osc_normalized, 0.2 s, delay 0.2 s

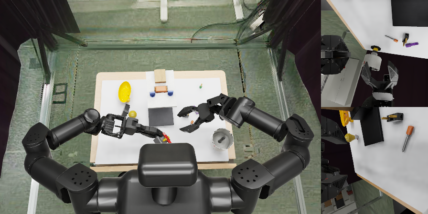R 336 -98 155, -17 82 -55, -98 -7 20, 75. L 274 10 173, -22 -92 -34, 15 -37 92, 12. Camera 3 16 1334, 34 -1 -94, -2 -100 1

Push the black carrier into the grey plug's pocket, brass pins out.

[0.032, -0.020, -0.020, -0.104, 0.080, -0.179, -0.40, -0.005, 0.003, 0.004, 0.005, 0.001, 0.002, 1.00]
